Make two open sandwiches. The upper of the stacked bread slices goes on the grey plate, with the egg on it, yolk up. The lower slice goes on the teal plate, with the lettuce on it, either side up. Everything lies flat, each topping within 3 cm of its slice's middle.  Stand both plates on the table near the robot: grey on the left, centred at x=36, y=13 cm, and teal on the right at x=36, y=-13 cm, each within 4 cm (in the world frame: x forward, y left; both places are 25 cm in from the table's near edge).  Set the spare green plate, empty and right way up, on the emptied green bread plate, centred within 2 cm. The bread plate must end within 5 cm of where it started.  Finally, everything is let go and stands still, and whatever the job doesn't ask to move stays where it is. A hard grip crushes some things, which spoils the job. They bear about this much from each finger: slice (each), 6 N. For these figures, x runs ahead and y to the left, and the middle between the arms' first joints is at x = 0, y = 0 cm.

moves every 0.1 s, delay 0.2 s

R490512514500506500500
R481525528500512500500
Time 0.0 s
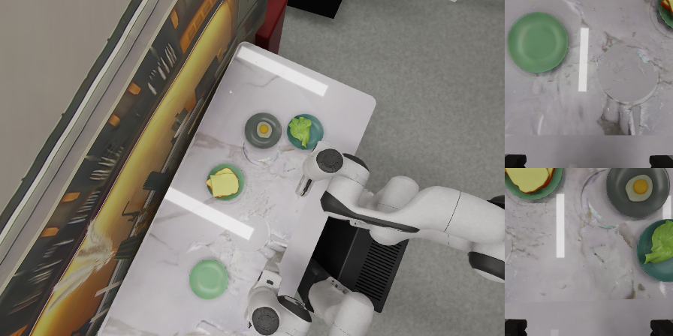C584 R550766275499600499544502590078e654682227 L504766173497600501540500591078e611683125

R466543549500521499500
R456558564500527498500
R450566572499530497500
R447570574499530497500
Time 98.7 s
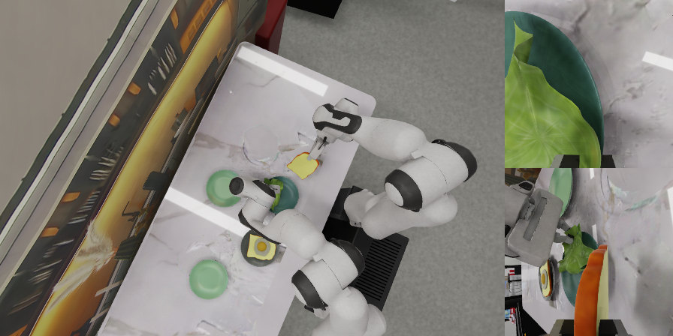C584 R559810294455559433533581549010e609681265 L510837261538592498408538505010e551709198

L501500497499499500495
L501501499499499500495
L501501500499499500495
L501501501500499500495
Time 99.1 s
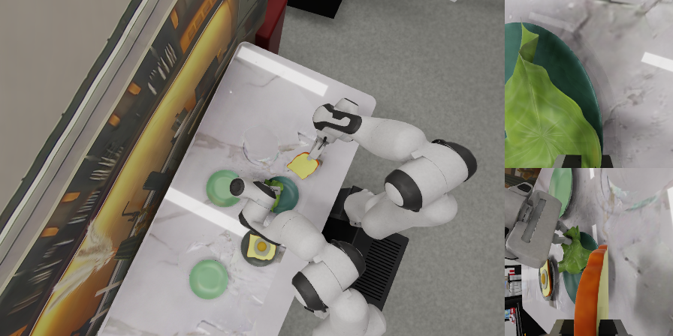C584 R559810294455559433533581549010e609681265 L510837259538592498408538505008e551708197

L501501501500499500507
hold
L501498501
L501496501
L501483501
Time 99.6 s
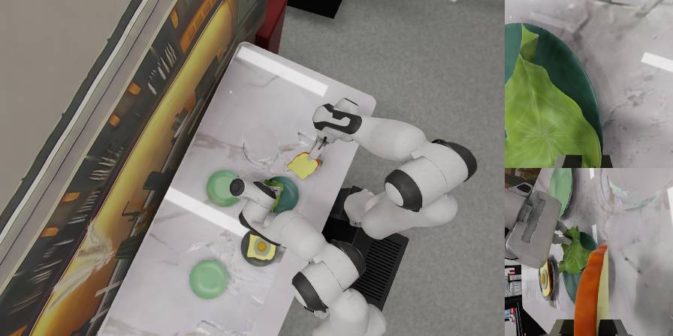C584 R559810294455559433533581549010e609681265 L510837259538593498408538504007e551708197

L500471501
L500458501
L501449500
L502455498
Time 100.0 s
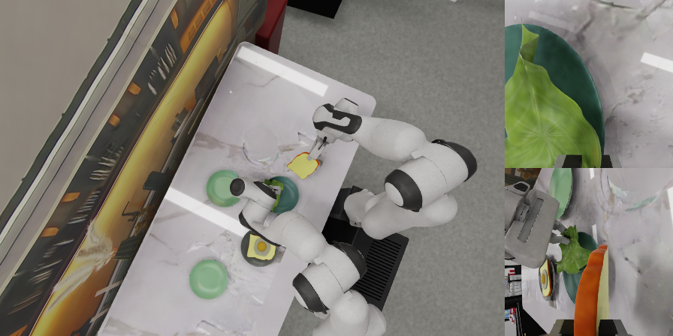C584 R559810294455559433533581549010e609681265 L510833260537593499407537504007e552706195

L502465496
L502482494
L502495494
L502500495498501498500
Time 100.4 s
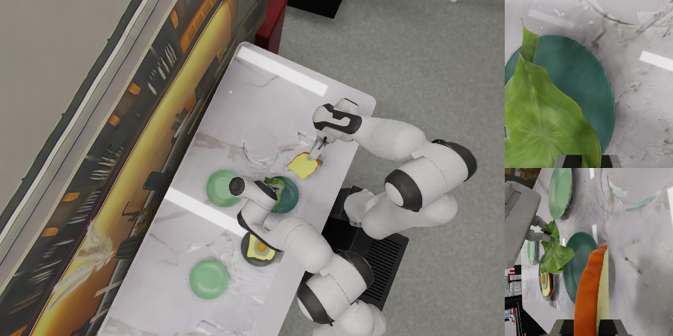C584 R559810294455559433533581549010e609681265 L510822261537593500407537504007e553701191

L501500497
L500498499
L499498499
L499498500
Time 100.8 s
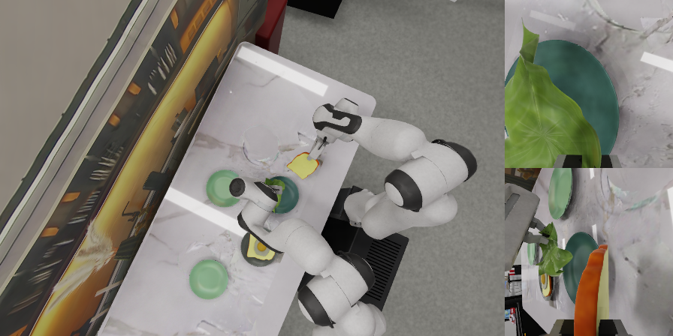C584 R559810294455559433533581549010e609681265 L511823260537593499407537504007e554700191

L499498500
L499498500
L498498501
L499498502
L499499503
L499500502
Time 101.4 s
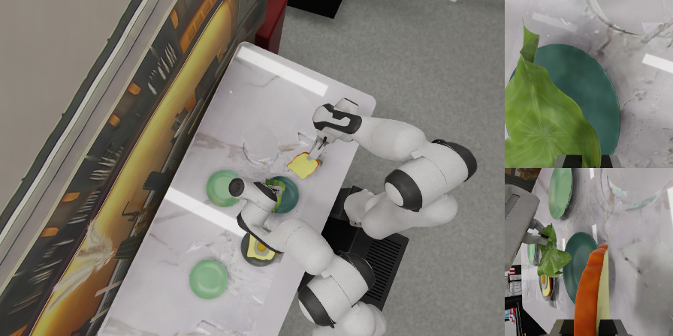C584 R559810294455559433533581549010e609681265 L511822259538592498408538504007e554700191

L499501501
L499502501
L499502500
L499502500
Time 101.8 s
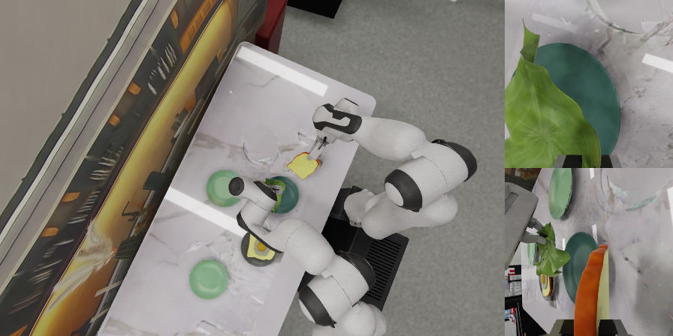C584 R559810294455559433533581549010e609681265 L510822259538592498408538504007e554700191

L499502500
hold
hold
hold
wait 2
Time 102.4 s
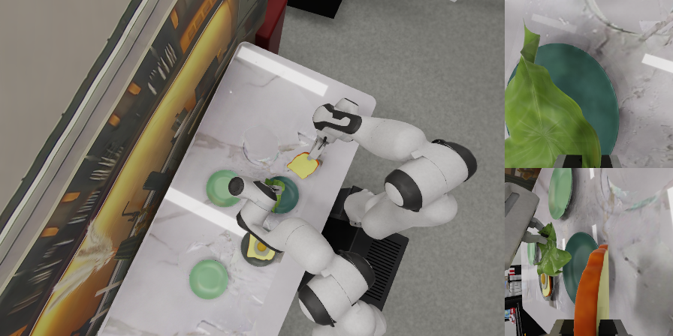C584 R559810294455559433533581549010e609681265 L510822260538592498408538505007e553700191

R494500492 L495496486500500498500
R489500484 L490493471500500495500
R475499465 L482487449500499492500
R464499448501501499500 L477481432500499489500
R458497437 L478477427501499488500
R458494433 L483475429501499489500
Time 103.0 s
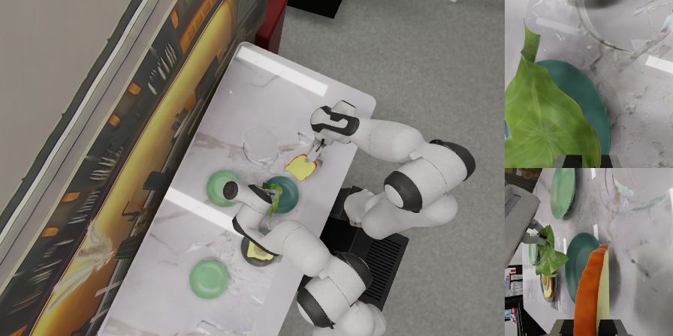C584 R552811286455558432532581548010e608680263 L503821247545589496411545504007e550699187

R461491435502501498500 L491479444501500492500
R464490439502502497500 L499483459501500494500
R467490445502502497500 L506489477501501497500
R470491448501503497500 L510493488
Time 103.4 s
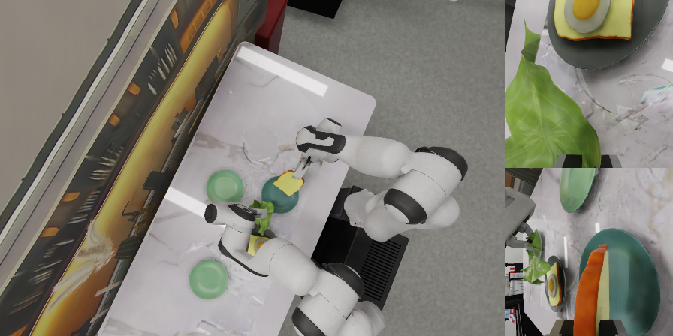C584 R541811270456559432531581550010e605680258 L497816232553585498415553503007e547696182

R476491458501503498500 L511495495
R483492467500503498500 L511496497
R492493482500503498500 L510496497
R499493492500503498500 L510496497
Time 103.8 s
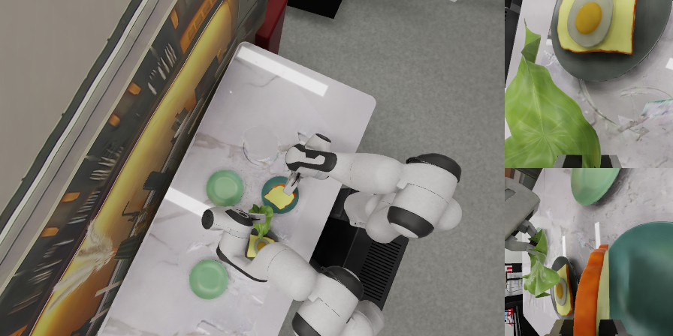C584 R532810256456560433531580551010e604679253 L497816231554584498416554504007e547695180

R502493498500503498500 L509496496
R502493498500503498500 L509496496
R502493498499503498500 L509496496
R502492497499503498500 L508496496
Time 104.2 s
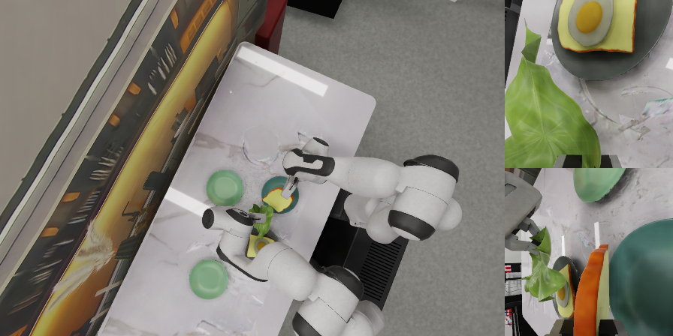C584 R531810255457561433532579552010e604679252 L498816231554584498416554504007e547695180

R502492497499503499500 L506496497
R502492497499503499500 L503498498
R502493497
R501494497
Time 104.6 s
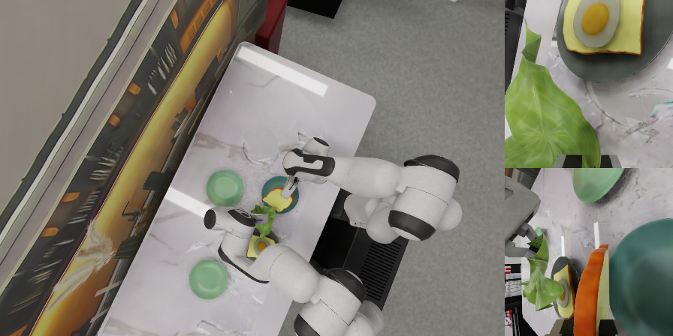C584 R531810255456561434533579551010e604679251 L500814230554584498416554505007e548694179

R501496497 L498502501
R500499498 L497503501
L498502501
L498502501
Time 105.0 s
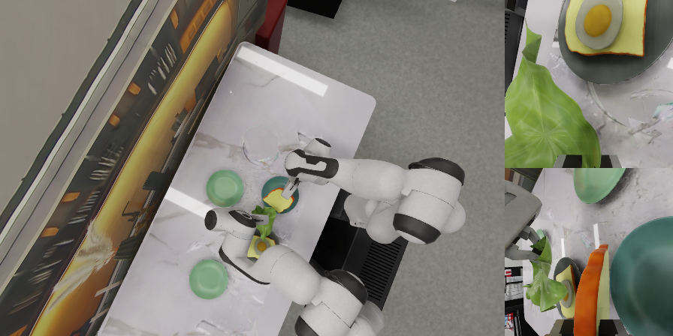C584 R532808254455561434534579550010e606678250 L500814230554584498416554505007e548693178

R499502501 L498502501
R499502501 L499501500
R499502501
R499502500
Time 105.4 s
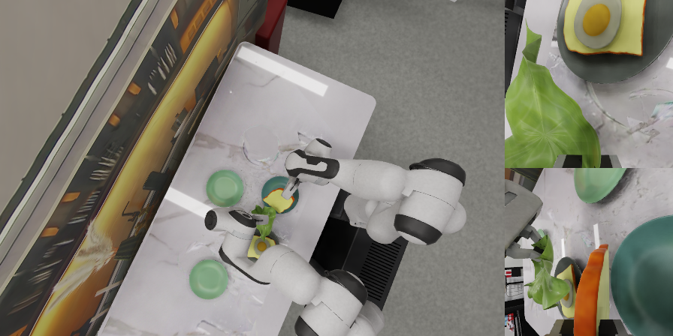C584 R532808254455561434534579550010e607678249 L500814230553585498416553505007e548693178

R499502500
R499502500
R499502500
R499502500
R499502500
R498501501
R498500501
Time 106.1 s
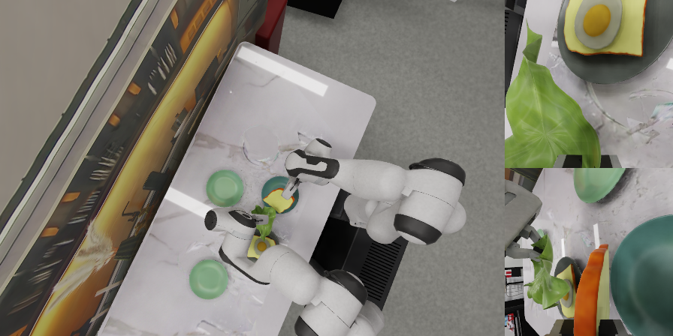C584 R532808254455561434534579550010e607678250 L500814230553584498416553505007e548693178

R498500501
hold
hold
hold
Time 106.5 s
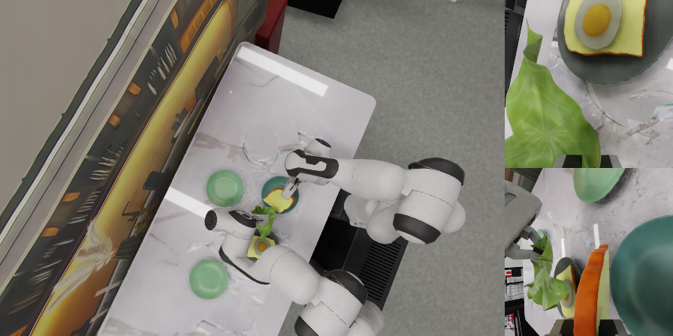C584 R531809255455561434534580550010e606678250 L500815230554584498416554504007e548694178

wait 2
R499510498
R498521496
R497524495
R496524495
R496514497501500499512
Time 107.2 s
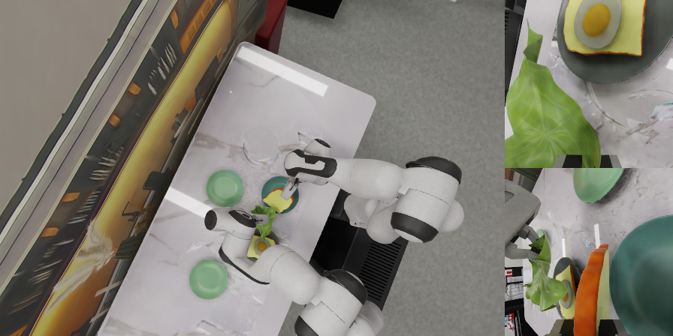C584 R531811254455560434534580550010e604679251 L500815230553585498416553505007e548694178

R496504498501500499512
R497497500501500500507
R498494500
R500492502
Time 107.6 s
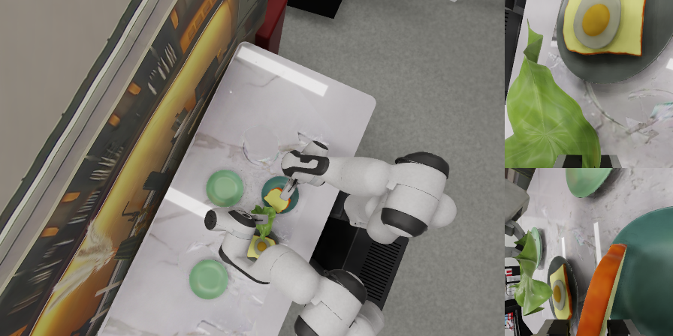C584 R531815253456560433534580550023e600680254 L499815230553585498416553505007e548694179

R503490504
R505490506503500498500
R508491509504500497500
R513500515509500493517
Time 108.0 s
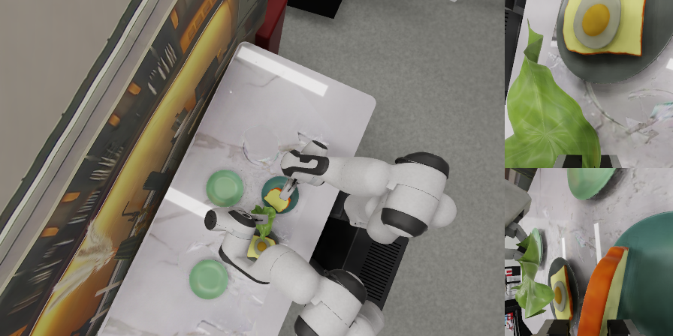C584 R530814253455560434533580550023e600680253 L499815230553585498416553505007e548694179

R518509520513501490517
R519516519511501490520
R517519514508501492509
R514523508507500492506
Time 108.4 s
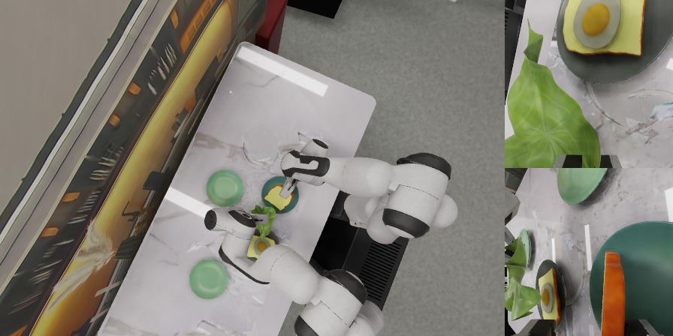C584 R532817259458569440537573558043e600680253 L499815230553585498416553505007e548694179

R511527506508500491500
R508531503512499490500
R504532501515499489500
R501531501516499488500
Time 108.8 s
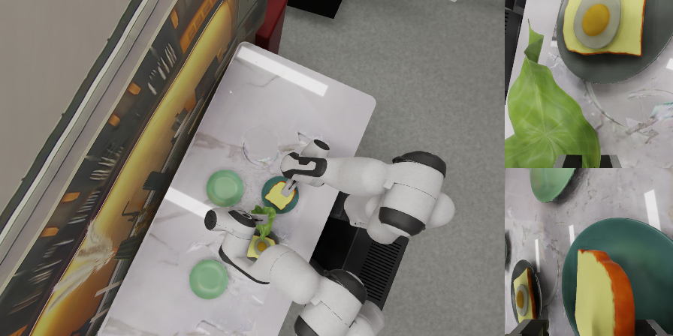C584 R536823261463576447543565563050e597682254 L499815230553585498416553505007e548694179

R500529502516500488500
R501521505514501490500
R502513507511502491500
R505497512505503495500
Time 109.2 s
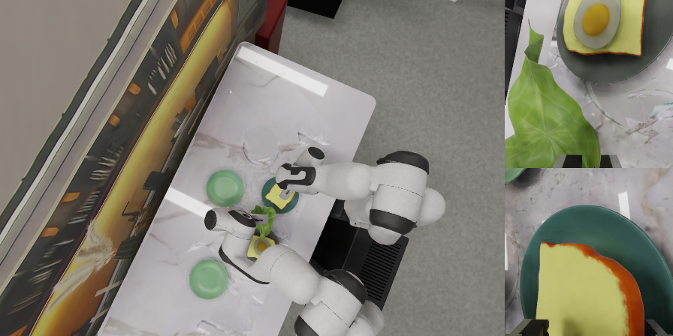C584 R537832262473587459547549574050e591684255 L499815230553585498416553505007e548694179

R507482515501503498500
R515467526495502502500 L501500502
R524454535491502506500 L502501504
R537452547481502512500 L508502513
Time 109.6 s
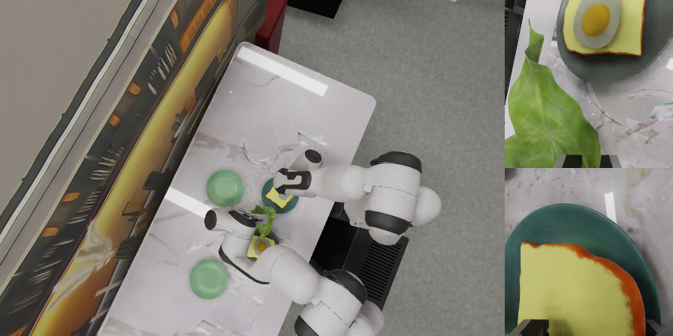C584 R538831267475589462548545575050e593684255 L499815230553584498416553505007e548694179

R547453556474503516500 L515504522
R544462548476502515500 L526507538
R537472538481501513500 L534510551
R519484517490499507500 L535512556
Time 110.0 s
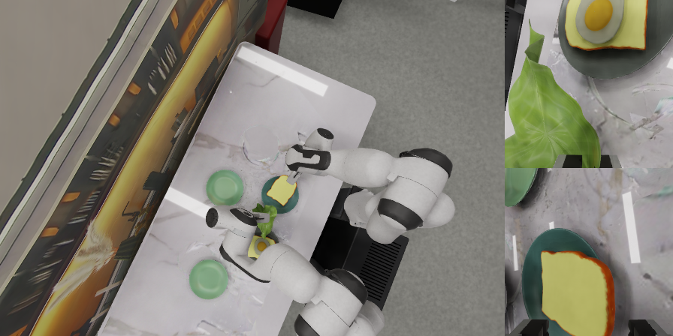C584 R547820281464577447544564563050e601681258 L503815234554584497416554506007e549694180

R506491500495497503500 L533513556
R499496492498496500500 L523512544501497501500
R498498490499496499500 L515510534501496501500
R500498493499497499500 L505507520502496501500
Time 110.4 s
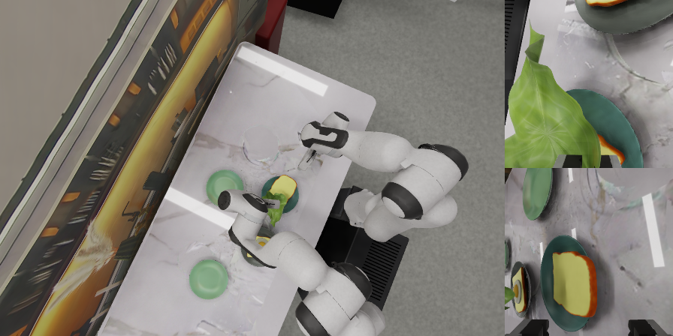C584 R552817286458571443540571558050e606680261 L514817248554584495416554506007e551696184

R501498495 L499505510502496501500
R503498497 L497503506502496501500
R503498497 L497502505502496501500
R503498497 L497502505502496501500
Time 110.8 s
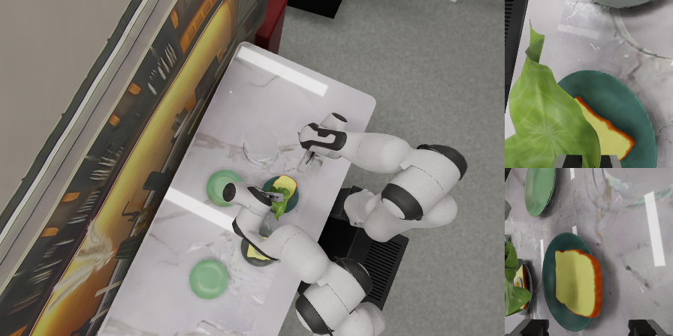C584 R551817285459571442539571559050e605680261 L515818251554584494416554506007e551698187

R503498497 L497502505502496501500
R503498497 L498502505502496501500
R502498497 L498502504502497501500
R502498498 L499502502
R502498498
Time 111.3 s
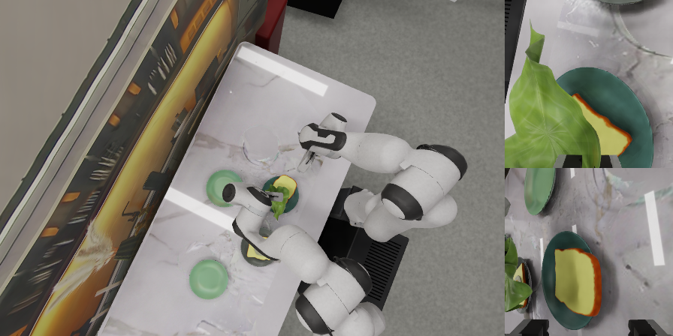C584 R551817285460571442539571559050e605680261 L515818253553585497416553505007e551698187

R501498499
R501498500
R501498500
R501498500
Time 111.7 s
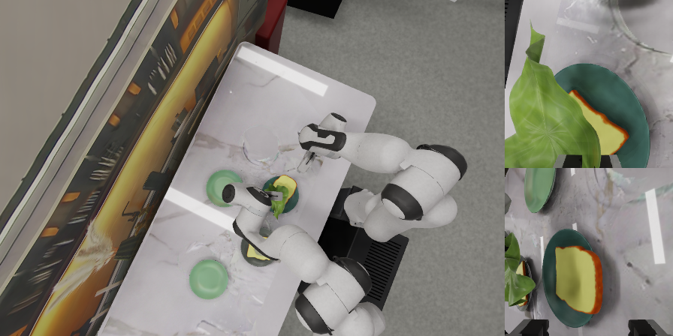C584 R552817284461571441539571559050e605680261 L514819253553585498415553504007e551698187

R501498500
R500498500
hold
hold
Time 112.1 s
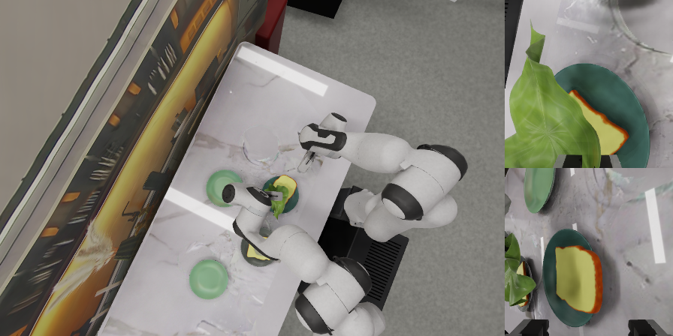C584 R552817285461571441539571558050e606680261 L514819253553585498415553504007e551698187

hold
hold
hold
hold
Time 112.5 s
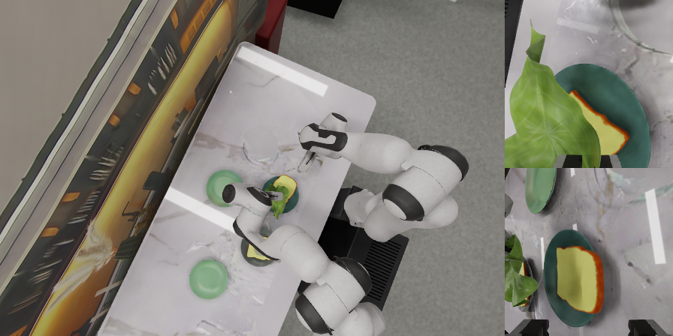C584 R552817284461571441539571559050e606680260 L515819253553585498415553504007e551698187

R492515495505495497460 L498499494
R484529491510491494460 L495499489
R475548485514486492466 L493498484
R469563481517483490488 L491498480
R475557484511489493500 L495497486
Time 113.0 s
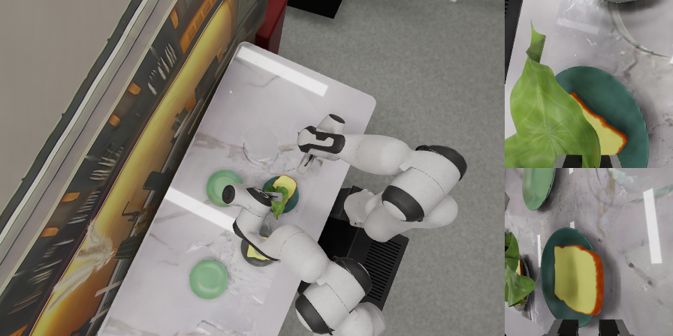C584 R549821281469577444537564567000e601682261 L513819250553585497415553503007e551698187

R483546489504496497500 L498496494
R489533495 L501496498
R492524499 L501496500
R491516497503501502500 L501497500
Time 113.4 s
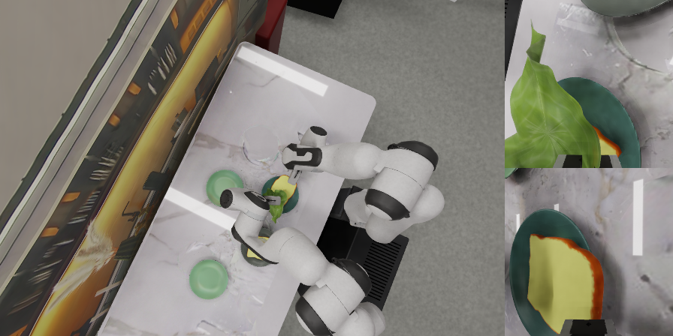C584 R544831275477580445536560572000e593685263 L512819248553585498415553503007e551697186

R489511494503500502500 L501498499
R489510491503500502500 L501498499
R489511490503500502500 L501498499
R490512489504500502500 L501498499
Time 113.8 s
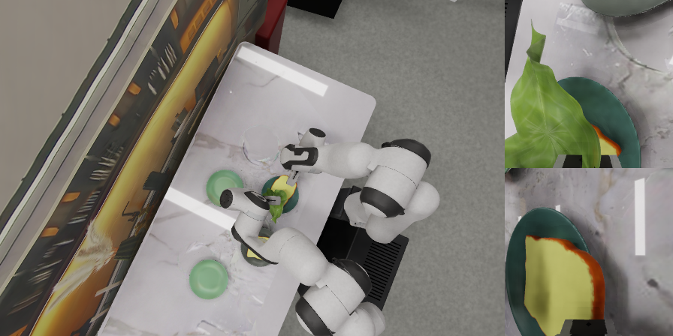C584 R543832274475580445536561571000e591687264 L512819248553585498415553503007e551697186

R491512489504499501500 L501498499
R492514488504499501500 L500498499
R493515488503499501500 L499499498
R495517490503499500500 L499500498
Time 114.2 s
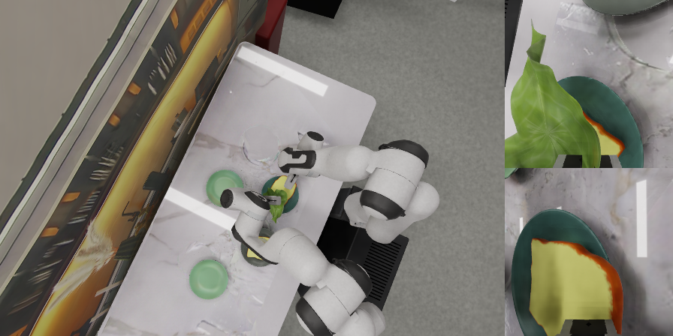C584 R540832270475580445536561571000e590687263 L513819249553585498415553504007e551697186

R496518493503499500500 L499501498
R499514499503500500500
R500510503503500501500
R504499514503500501500
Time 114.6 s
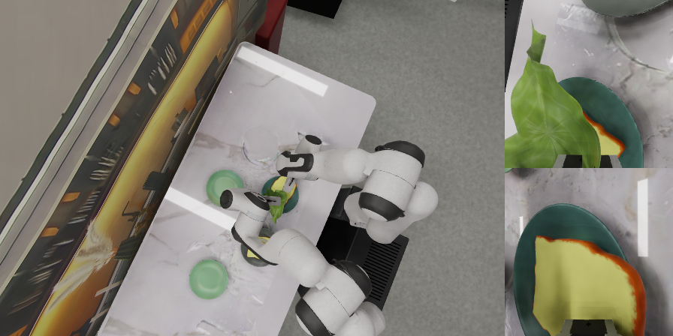C584 R539833267475580445536561571000e589687262 L513818248553585498415553504007e551697185

R509489524503500501500
R517477539503500501540
R522466549502500501540
R525461550501501501540
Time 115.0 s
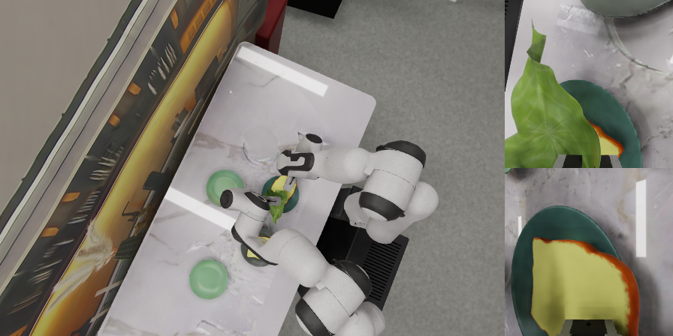C584 R541831274476581447535559573019e593685262 L513819248553585498415553505007e551697185

R526460548500501501520
R521468535
R515476524
R507488510
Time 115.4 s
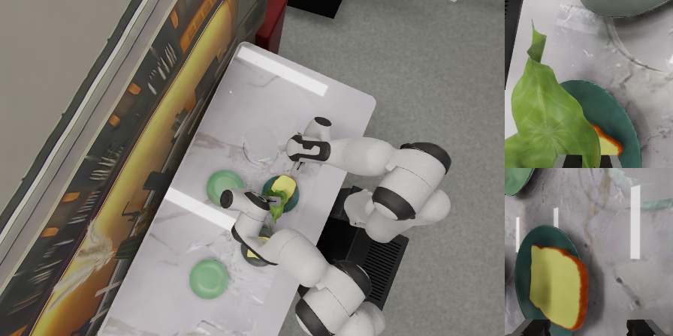C584 R548821288474581447535559573048e600682262 L513819248553585498415553505007e551697185

R502496501
R499501498
R500503497
R499503498
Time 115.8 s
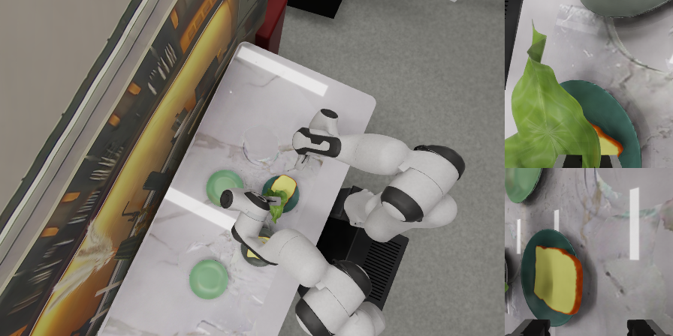C584 R550817291474581447535559573048e604680260 L513819248553585498415553505007e551697185

R499502498
R499502498
R499502499
R499502499
R499502500
R500502501
R500502501
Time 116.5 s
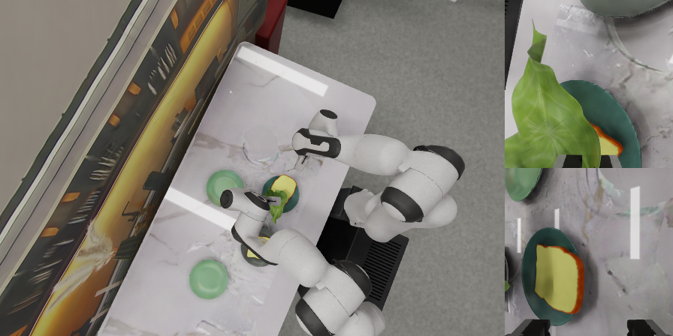C584 R550817290474581447535559573048e604680260 L513819248553585498415553505007e551697185

R500502501
R500502501
R500502501
hold
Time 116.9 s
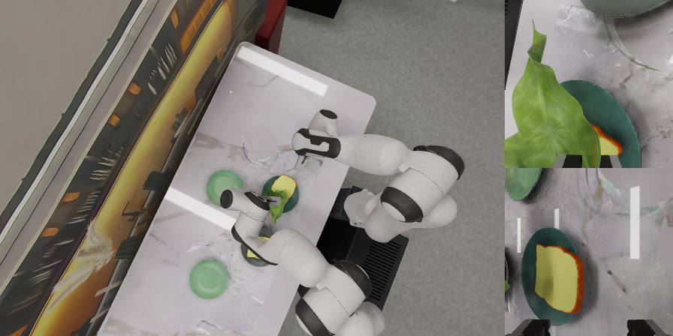C584 R550818290474581447535559573048e604681260 L513819248553585498415553505007e551697185

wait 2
R498500501
R498500501
R497503499505490502491
R497506496509481503491
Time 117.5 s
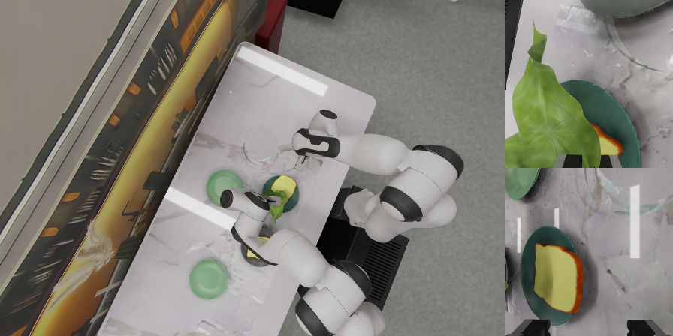C584 R550818290475581447536559572048e604681260 L513819248553585498415553504007e551697185

R496511493516467505500
R495515490521457506507
R494517489523453507500
R495517487523452508500
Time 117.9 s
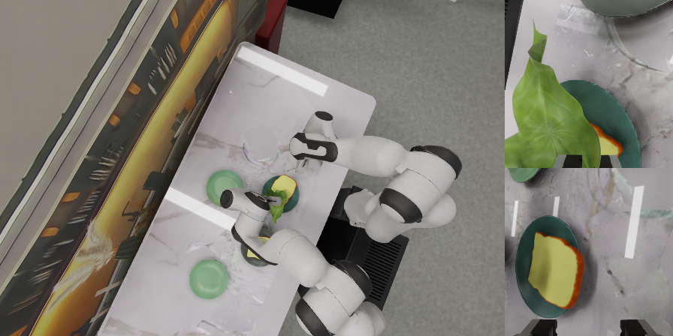C584 R549819289485586451514551585040e602681259 L513819248553585498415553504007e551697185

R497516487522452508500
R499516488521453508500
R500515489521453507500
R500515490521453507500
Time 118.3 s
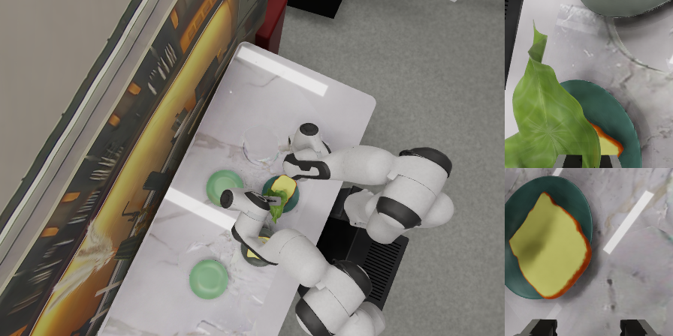C584 R546824285498594466469531590040e599681257 L513819248553585498415553504007e551697185

R500515490521454507500
R499515489520455508500
R499517489518460507500
R500519489515465506500
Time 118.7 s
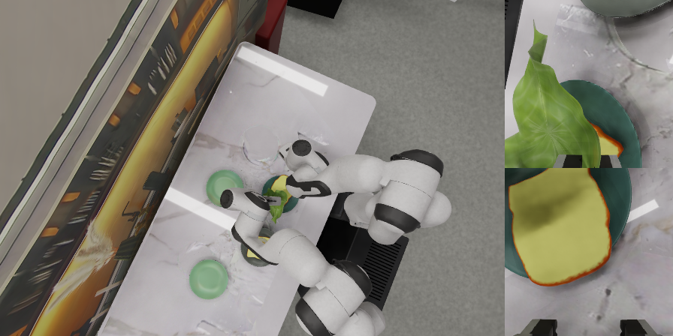C584 R544828282503599488430511571040e595682255 L513819248553585498415553504007e551697185

R501523492509477504500
R501526494505488503500
R500522494502496502500
R498518493500499501500
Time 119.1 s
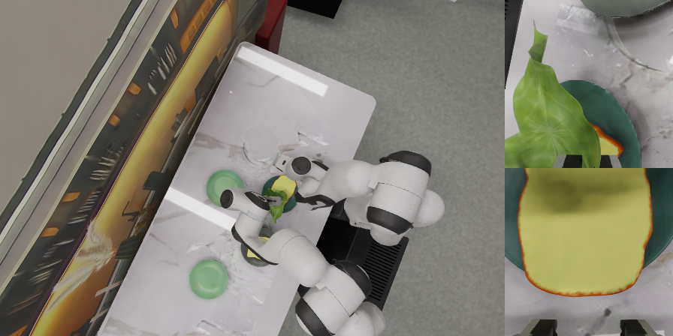C584 R544834279501600500414501551040e590685255 L513819248553585498415553504007e551697185

R494509490
R491502487
R490499486
R491498485
